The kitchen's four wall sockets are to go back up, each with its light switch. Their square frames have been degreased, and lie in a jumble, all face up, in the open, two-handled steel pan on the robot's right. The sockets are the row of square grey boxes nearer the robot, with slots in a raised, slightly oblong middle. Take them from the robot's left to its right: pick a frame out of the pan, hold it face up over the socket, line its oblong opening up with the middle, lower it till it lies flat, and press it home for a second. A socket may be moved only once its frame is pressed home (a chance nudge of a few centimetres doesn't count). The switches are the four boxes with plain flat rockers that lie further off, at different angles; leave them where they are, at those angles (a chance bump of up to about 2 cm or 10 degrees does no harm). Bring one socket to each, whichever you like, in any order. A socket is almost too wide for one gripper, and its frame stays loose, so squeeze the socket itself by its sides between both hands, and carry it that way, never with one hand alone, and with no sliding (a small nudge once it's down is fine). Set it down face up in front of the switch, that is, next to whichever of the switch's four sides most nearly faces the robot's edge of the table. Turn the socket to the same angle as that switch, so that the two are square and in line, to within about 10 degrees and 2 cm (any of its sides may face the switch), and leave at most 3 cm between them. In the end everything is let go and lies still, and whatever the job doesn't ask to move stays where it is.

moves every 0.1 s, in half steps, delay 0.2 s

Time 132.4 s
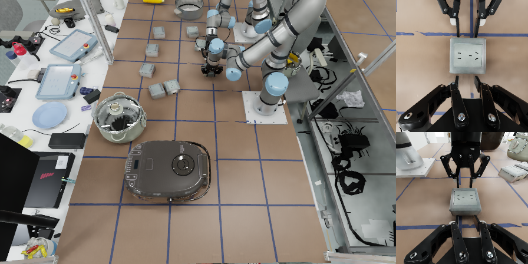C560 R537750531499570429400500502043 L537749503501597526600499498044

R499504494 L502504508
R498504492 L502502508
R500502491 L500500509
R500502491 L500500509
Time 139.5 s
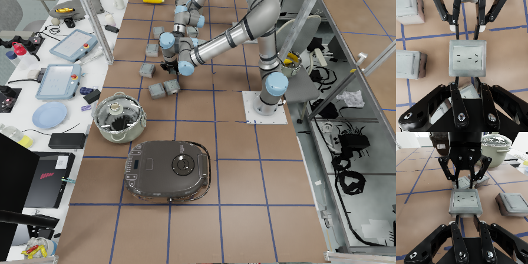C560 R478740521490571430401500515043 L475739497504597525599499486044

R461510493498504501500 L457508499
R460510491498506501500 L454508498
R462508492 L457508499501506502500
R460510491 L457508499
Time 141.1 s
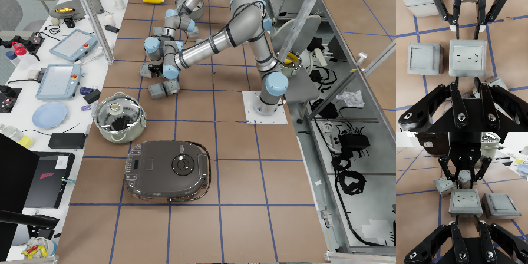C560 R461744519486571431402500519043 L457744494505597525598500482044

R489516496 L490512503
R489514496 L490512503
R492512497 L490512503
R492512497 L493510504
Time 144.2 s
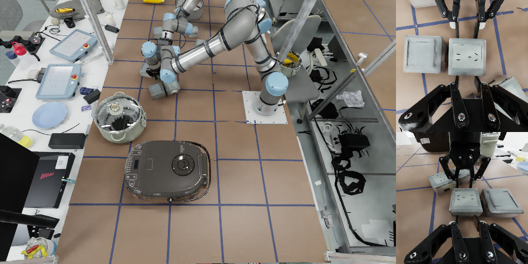C560 R458749519487571431402500519043 L453749493505597525598500482044

R535410545506500499500 L530406530506502499500
R552410561508500498500 L548404552508502498500
R566414575510500497500 L563406569511500499500
R574416582510500497500 L572410578511500499500
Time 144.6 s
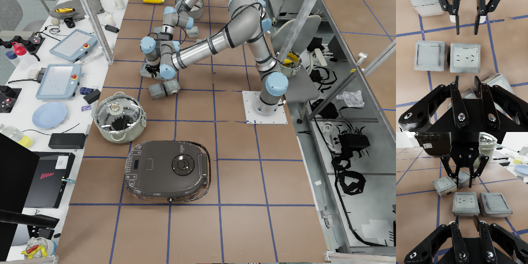C560 R459740522487571431402500519043 L454740493506596526598499481044

R578420586510500497500 L576414583511500499500
R580422590513500498500 L580416585511500499500
R581424592513500498500 L581418587510500497500
R583424591513498498500 L584418588512500496500
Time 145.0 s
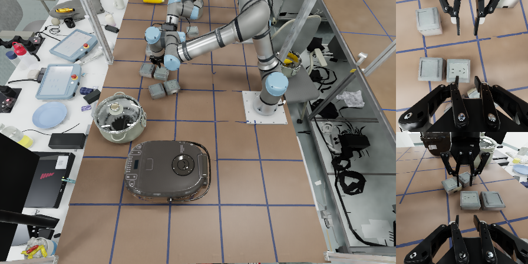C560 R468730532487574434402500519043 L462729502506595530598500481044

R583426591513498498500 L584420588512498496500
R563444569508498498500 L565438568508500498500
R544462548 L544458548506500499500
R525480528 L527474527
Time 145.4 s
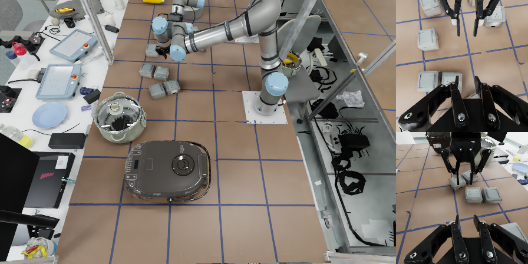C560 R477721542488578438402500519043 L472720512507594535598499481044

R514492515 L513486514
R506496508 L508492507
R504500505 L504494505
L502496504
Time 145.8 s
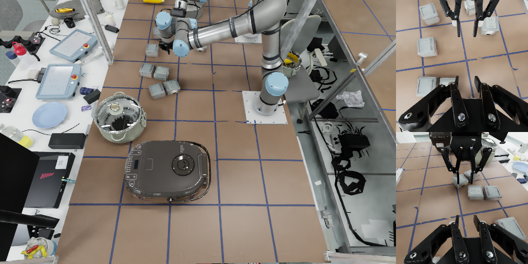C560 R481717547489579439402500518043 L476716516507593536598500481044

hold
hold
R496502497
R496500497
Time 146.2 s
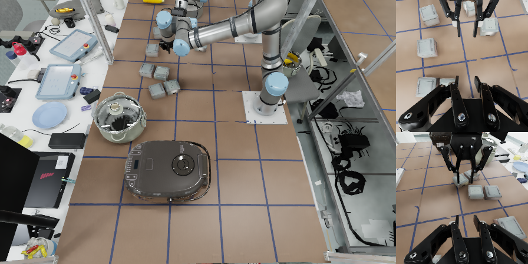C560 R482717547489579439402500518043 L476716517507593537598500481044

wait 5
R509506518503502501500
R531520567509502500500
R568540634516502501500
R615564698524502499500
R604556671520502499500
R644572692523500497500
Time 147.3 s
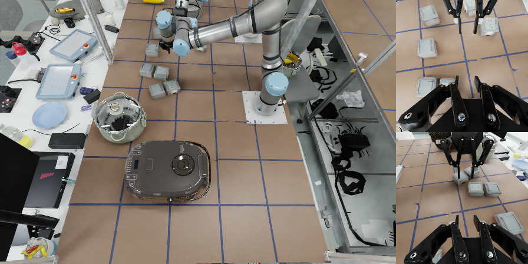C560 R484719554488580442402499519043 L476716517507593537598500481044

R677584692524498495500
R648570652521498497500
R669578644522496494500
R666574619519496493500
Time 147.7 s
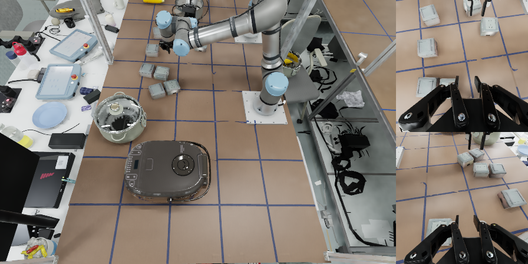C560 R500727577488586450402498519043 L476716517507593537598500481044

R644564594514496493500
R607548563510498493500
R570530537505498496500
R538518519
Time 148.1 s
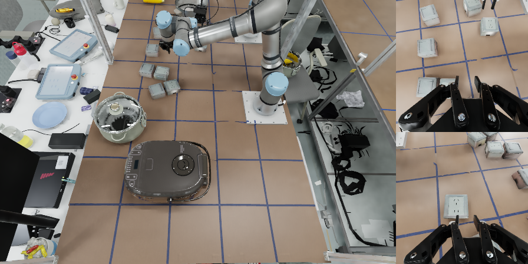C560 R519736593491590457402499518043 L476716517507593537598500481044

R520508508
R511504504
R507502501
R505502502
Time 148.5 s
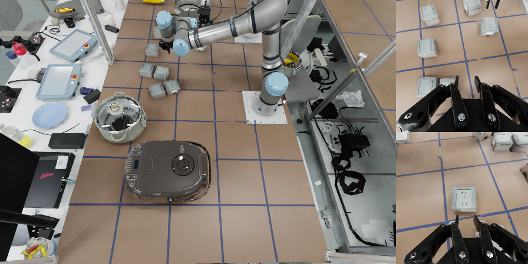C560 R525738596493590458401500517043 L476716517507593537598500481044

hold
hold
hold
hold
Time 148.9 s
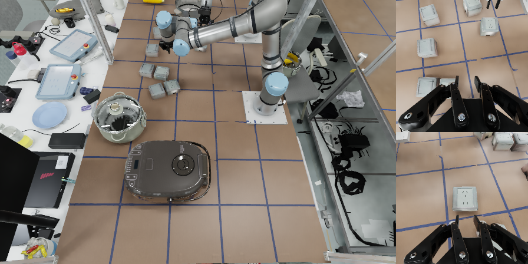C560 R526739596493590458401500517043 L476716517507593537598500481044

hold
L506506513
L523526547504498500500
L551550595510496502500
L589578648516496501500
L629598690522496500500
L613582658520498499500
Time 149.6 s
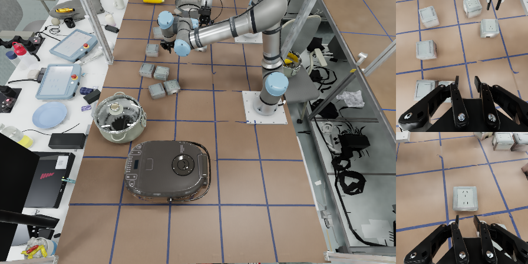C560 R526739596493590458401500517043 L478718522507592538598500482044

L643584668522498496500
L666582666524500495500
L689578666525500492500
L652560628519500493500
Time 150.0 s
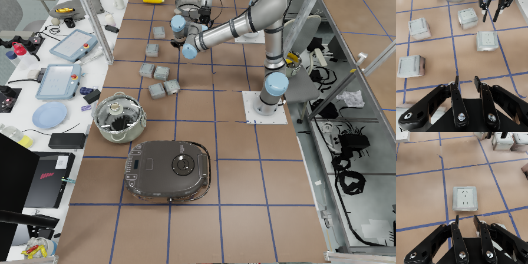C560 R525739596493590458401500517043 L492729542506588546599502483044

L644550607516500492500
L613536576513500494500
L580524550509500496500
L551516531505500497500
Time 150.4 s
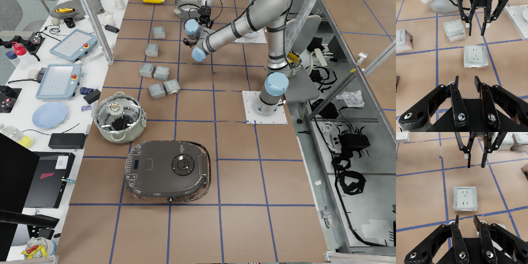C560 R525739596493590458401500517043 L512736559508584554599501483044

L529508517
L513506509
L507504505
L504502503
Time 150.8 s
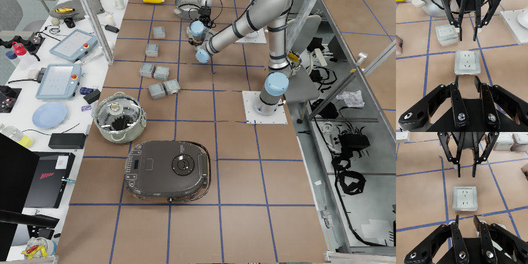C560 R525739596493590458401500517043 L519739564509582556599500483044

hold
hold
hold
hold
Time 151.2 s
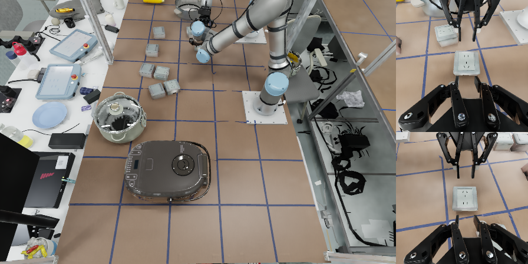C560 R525739596493590458401500517043 L520739564510582556599500483044

R499510498 L502510499
R500520496 L504520500
R500526496 L507526501
R501530493 L505530502
R501532493 L504530503
R499530494 L502528504
R500530496 L502528504
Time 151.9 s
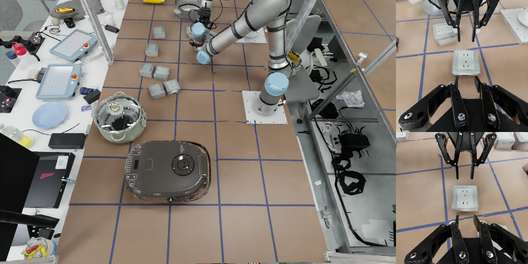C560 R525741596493590458401500517043 L521742565510582556599500483044

R500526496 L500526504
R500522496 L502520504
R500520496 L499518503
R500518496 L501518502
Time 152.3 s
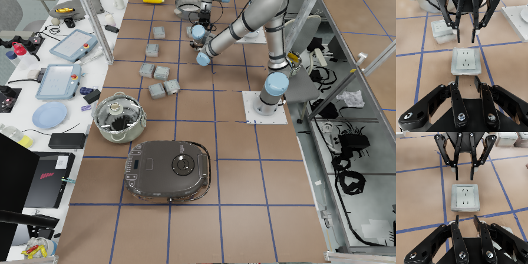C560 R525745595493590458401500517043 L521745565510582556599500483044

R500518496 L499516503
R500516496 L501516502
R501516497 L501514502
R501514497 L501514502
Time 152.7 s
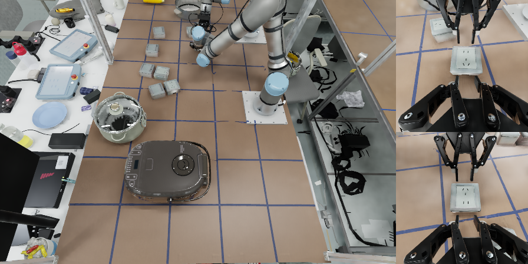C560 R525747595493590458401500517043 L521747566510582556599500483044

R501512497 L500512500
R501510497 L499510503
R502510495 L499508503
R502508495 L500508504
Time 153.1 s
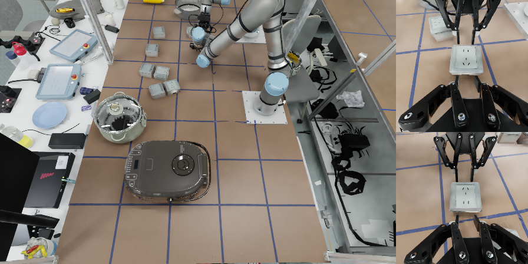C560 R525748595493590458401500517043 L521749566510582556599500483044

R501508493 L500506504
R499508494 L498506505
R499506494 L498504505
R499504494 L498502505
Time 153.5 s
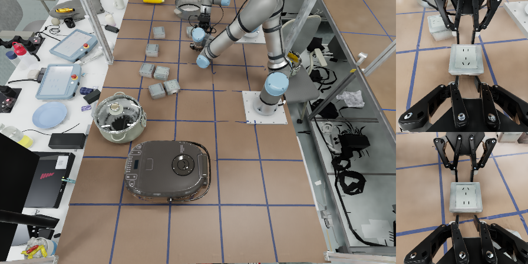C560 R525749594493590458401500517043 L521750566510582556599499483044

R501504493 L499500507
R500502491 L499500507
R500502491 L499498507
R500502491 L497498508
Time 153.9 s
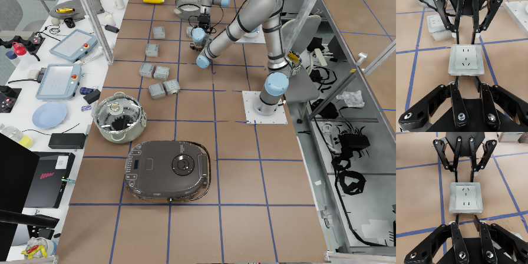C560 R525750593493590458401500517043 L522750567510582556599499483044

R500502491 L497498508
R499500494 L498498505
R500500496 L497498504
L499498503
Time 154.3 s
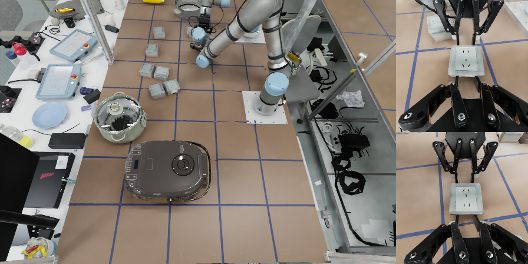C560 R525750592493590458401500517043 L522750568510582556599499483044

L499498503
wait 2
L499498503
L499498503
R500496496 L499494503
R500492496 L500490504
R498482496 L497480504
R496472495 L495468503
R474458488 L472454498
R451450482 L451444491
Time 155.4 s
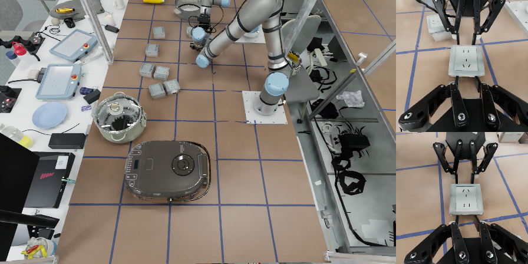C560 R525749592493591458401500517043 L522750568510582556599499484044

R432444475 L429438483
R419440471 L418434478
R413440469 L411432477
R408438467 L408432476
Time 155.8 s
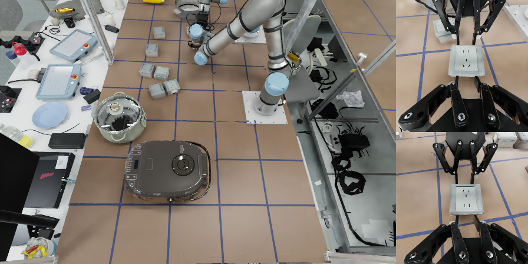C560 R520744591493591458401500517043 L517745566510582556599499484044

R408438467 L405432475
R408438467 L405432475
R429452473 L429446482
R452468479 L451460486
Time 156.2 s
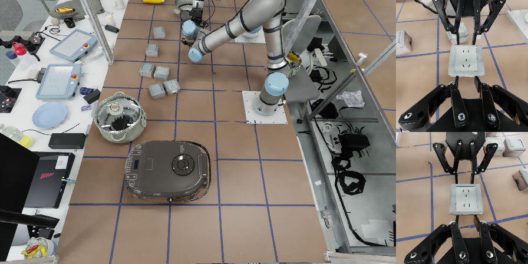C560 R509737588493591458401500517043 L506738563510582556599499484044

R473482486 L472474494
R487490491 L486482498
R495496494 L492488502
R497498495 L495490503
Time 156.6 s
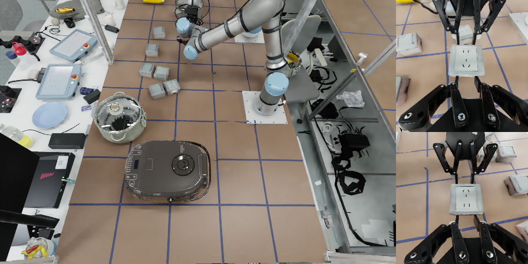C560 R502732586493591458401500517043 L499733561510582556599499484044

R497498495 L496492502
R497498495 L497492504
R500498496 L497492504
R488502493 L488496499
R477506489500498500500 L479498497503498501500
R466508485500496500500 L468502494
R463510485 L465506493502496499500
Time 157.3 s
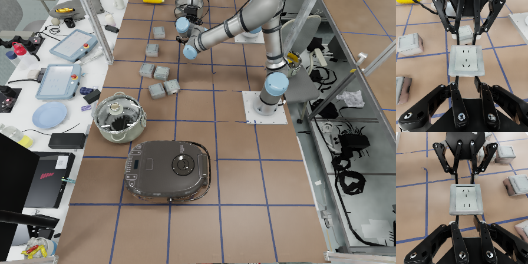C560 R502732585493591458401500517043 L498733561510582556599499484044

R459510485500494500500 L462506492
R459512485 L461508493500496500500
R456512484 L460508491
R459512485500494500500 L461508493501496502500
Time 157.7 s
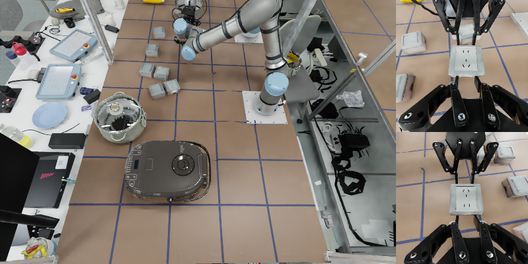C560 R497733584493591458401500516043 L495734560509582556599499485044

R456512484 L460508491
R456512484498494501500 L460508491501494502500
R455512482 L457508490
R458512483498494501500 L460508491
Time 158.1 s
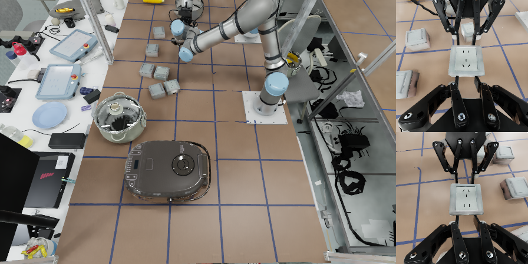C560 R492734583494591459401500514043 L490735558508582556599499487044

R456510484 L460508491502496499500
R456510484500494500500 L460508491502496499500
R455512482 L459508489502494499500
R458512483499494498500 L462508490
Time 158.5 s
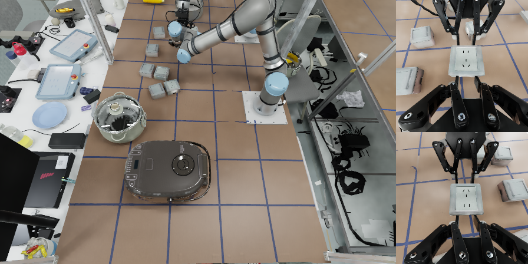C560 R487736582495591458401500512043 L485737557507582556599499489044

R458512483 L460508491
R456512484500494500500 L460508491501496502500
R456512484 L458508492501496502500
R459512485498494501500 L460508491
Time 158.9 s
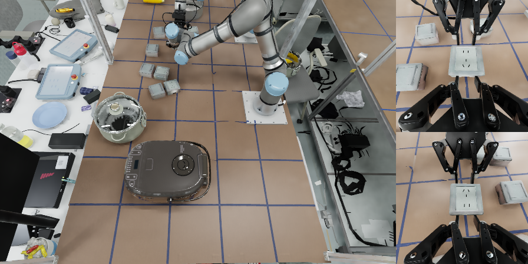C560 R482737580496591458400500510043 L481738555506582557600499491044

R458512483 L460508491501494502500
R456512484498494501500 L460510491
R455512482 L459510489
R458512483500494500500 L460510491500496500500
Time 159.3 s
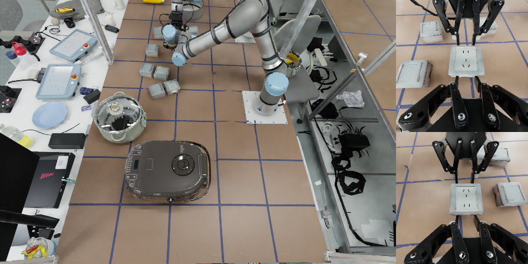C560 R477739579497591458400500508043 L476739554505582557600499493044

R458512483 L459510489500496500500
R458512483499494498500 L459510489500494500500
R458512483 L459510489
R458512483 L462510490
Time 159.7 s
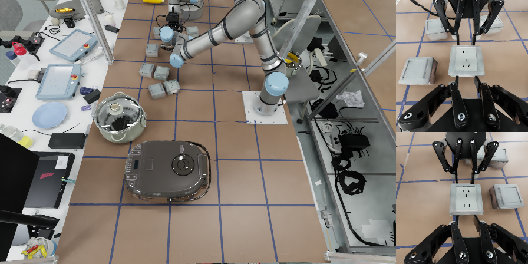C560 R472740577497591458400500506043 L471741553503582557600500494044

R461514484500496500500 L462510490
R463514485 L464512491
R468516485 L467512492
R471514486 L470512493500498500500
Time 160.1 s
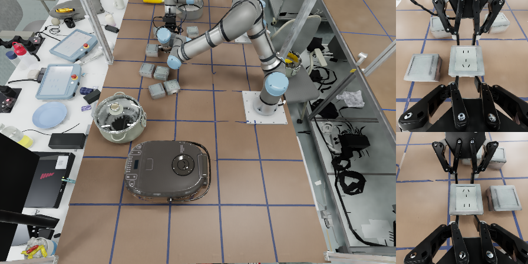C560 R467742576499591458400500504043 L467742551502582557600500496044

R474514488 L472510494
R477512489 L476508496
R481514489 L480510496
R484514490 L483510497
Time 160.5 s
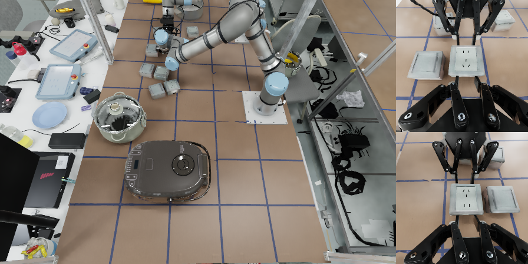C560 R463743575499591458400500503043 L463744550502582557600499497044

R487516491 L486512498
R489516492 L488512499
R492514493 L488510499
R492514493 L489510501
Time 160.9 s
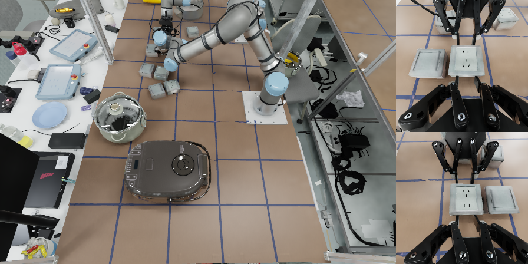C560 R461745574499591458400500503043 L461746550502582557600499498044

R494512492 L491508500
R494510492 L491508500
R494510492 L491506500
R495508494 L493504499
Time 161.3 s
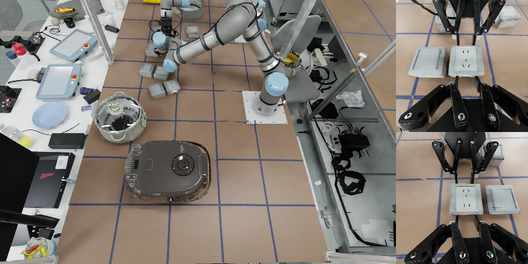C560 R460747574499591458400500503043 L460747549502582557600499498044

R495508494 L494504501
R496508493 L494504501
R496508493 L494504501
R496508493 L494504501
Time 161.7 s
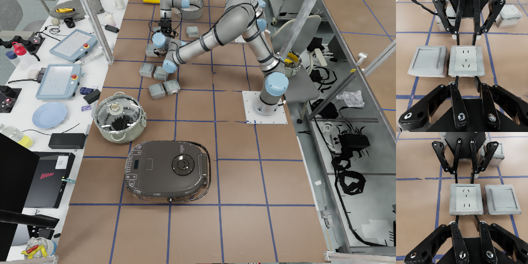C560 R459748574499591458400500503043 L460748549502582556600499498044

R496508493 L494504501
R497508495 L494504501
R499508494 L496504502
R499508494 L496504502
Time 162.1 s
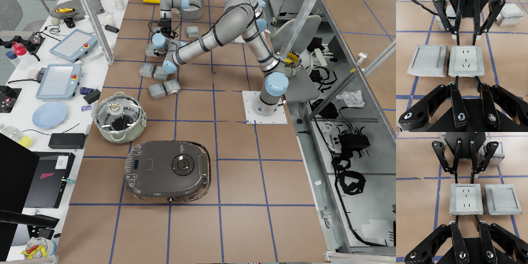C560 R459749574499591458400500503043 L459749549502582556600499498044

R499508494 L496504502
R500508496 L498504501
R502506495
R502504495
